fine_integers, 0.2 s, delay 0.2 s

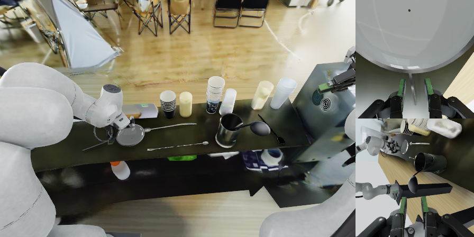R 545 -537 361, -4 88 -48, 28 -45 -85, 28. L 489 388 45, -12 29 -95, -95 -31 2, 36. Camera -5 -6 868, 61 4 -79, 4 -100 -2
54529,-53719,36107,-20462,-3209,-1316,2818,48888,38803,4523,-23805,17314,4057,3641

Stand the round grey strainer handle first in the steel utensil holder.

54511,-53728,36104,-20458,-3229,-1328,2842,49250,38626,3416,-23951,16984,3851,3563
